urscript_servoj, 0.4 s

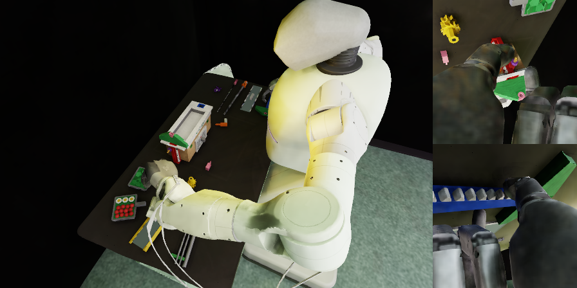R joints -53 -48 112 101 -120 -9 24, 209 -403 15, 13 49 -86, -97 24 -1, 35, tips -33 -74 201, -30 -115 200, -15 -76 100, 4 -80 92, 22 -87 79. L joints 145 -81 -72 94 -123 -33 22, 462 366 210, 46 -16 -87, 65 -60 46, 24, tips -33 88 194, -31 118 193, -12 79 98, 5 80 91, 24 86 80. Camera 148 690 863, 22 -61 -76, -94 -34 0
servoj([-0.9233, -0.8442, 1.9582, 1.7596, -2.0867, -0.1515, 0.4182]) # right
rq_move(161) # right
set_thumb([-0.033, -0.074, 0.201]) # right
set_index([-0.030, -0.115, 0.200]) # right
set_middle([-0.015, -0.076, 0.100]) # right
set_ring([0.004, -0.080, 0.092]) # right
set_little([0.022, -0.087, 0.079]) # right
servoj([2.5245, -1.4207, -1.2548, 1.6334, -2.1469, -0.5676, 0.3773]) # left
rq_move(190) # left
set_thumb([-0.033, 0.088, 0.194]) # left
set_index([-0.031, 0.118, 0.193]) # left
set_middle([-0.012, 0.079, 0.098]) # left
set_ring([0.005, 0.080, 0.091]) # left
set_little([0.024, 0.086, 0.080]) # left

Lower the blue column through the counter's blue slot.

servoj([-0.9263, -0.8837, 1.9182, 1.7503, -2.0628, -0.1915, 0.3914]) # right
rq_move(156) # right
rq_move(186) # left
